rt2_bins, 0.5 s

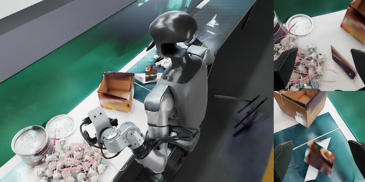R 235 -185 184, 40 65 -64, 89 -45 10, 82. L 155 285 193, 78 -27 -57, -32 -95 1, 82. Camera -207 530 833, 40 -54 -74, -80 -60 0

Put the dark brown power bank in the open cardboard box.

0 133 153 106 75 135 218 0 128 128 128 128 128 128 0
